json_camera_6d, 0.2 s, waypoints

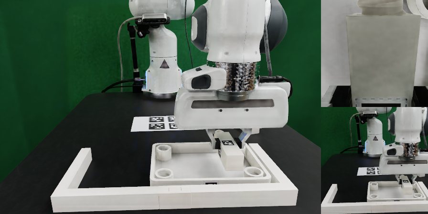R 127 68 471, 2 95 30, 100 -2 -1, 30. Camera 274, -2 -96 -29
{"arm": {"position": [0.127, 0.068, 0.471], "rotation": [0.003, -0.298, 0.954, 1.000, -0.018, -0.009], "gripper": 0.030}}

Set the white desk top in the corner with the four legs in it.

{"arm": {"position": [0.128, 0.077, 0.472], "rotation": [0.012, -0.289, 0.957, 1.000, -0.017, -0.018], "gripper": 0.019}}
